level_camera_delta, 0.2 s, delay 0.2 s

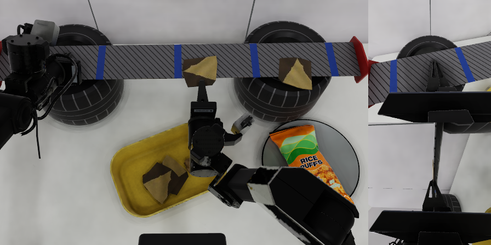R 35 691 409, 1 -1 100, -2 100 2, 0. L -256 680 479, 15 54 83, 98 0 -17, 0. Camera 851, 0 91 42, 100 0 0

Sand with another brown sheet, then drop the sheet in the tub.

R477507497499497499499 L498521496493499501500
